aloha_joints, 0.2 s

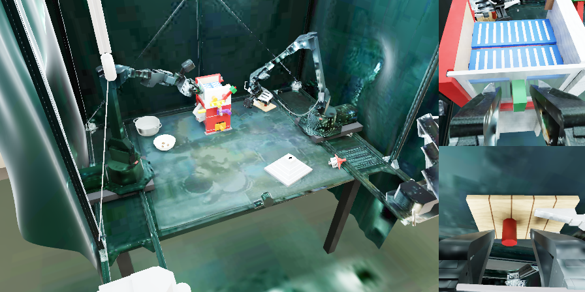R joints -50 20 27 -31 59 -47, 308 -334 27, 15 -47 -87, 95 31 0, 37. L joints 48 3 25 -75 40 99, 254 64 206, 0 -87 -50, -100 0 0, 31. Camera -1021 484 936, 73 -30 -62, -38 -93 0
[0.846, 0.056, 0.435, -1.307, 0.699, 1.727, 0.57, -0.872, 0.341, 0.478, -0.543, 1.022, -0.823, 0.68]

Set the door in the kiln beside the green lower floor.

[0.845, 0.056, 0.435, -1.307, 0.699, 1.727, 0.58, -0.879, 0.344, 0.486, -0.544, 1.020, -0.814, 0.66]
